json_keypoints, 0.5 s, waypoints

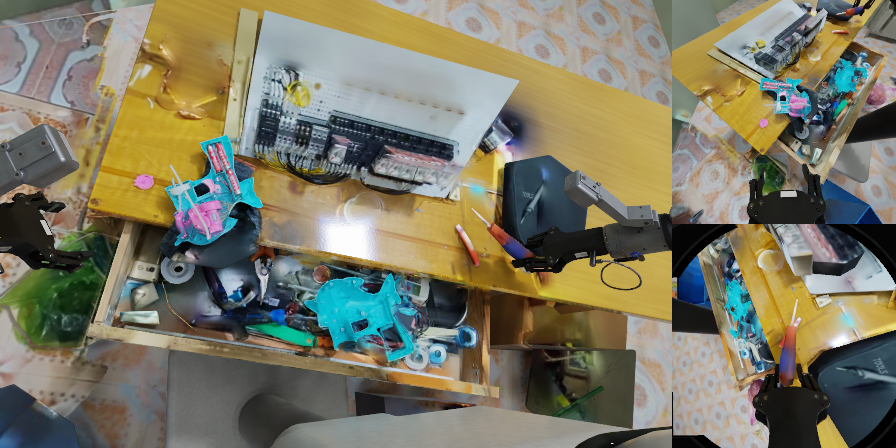R 294 -393 184, 2 47 -88, 79 -54 -27, 31. L 323 337 201, 25 -45 -86, -88 -48 -1, 68. Camera 149 174 811, 29 -31 -91, -7 -95 30
{"right": {"points": [291.4, -449.8, 289.9, 273.7, -379.0, 191.2, 314.4, -406.8, 177.3]}, "left": {"points": [293.6, 390.7, 303.9, 284.6, 315.6, 200.9, 362.3, 357.5, 201.3]}}

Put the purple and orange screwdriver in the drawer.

{"right": {"points": [233.8, -285.6, 308.6, 198.1, -208.3, 223.4, 212.3, -216.9, 212.1]}, "left": {"points": [293.5, 390.8, 303.6, 284.0, 315.4, 200.7, 362.6, 357.8, 201.0]}}
